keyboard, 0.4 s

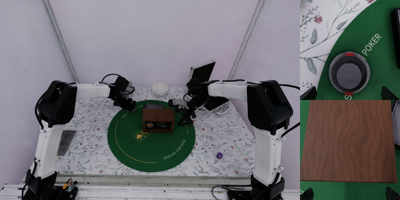R 152 575 529, -57 82 0, -4 -2 100, 95. L -141 609 653, 23 87 44, 89 0 -45, 84. Camera 655, 0 65 76, 100 0 0

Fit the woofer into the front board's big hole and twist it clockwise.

L> d4 f12 w7 e1
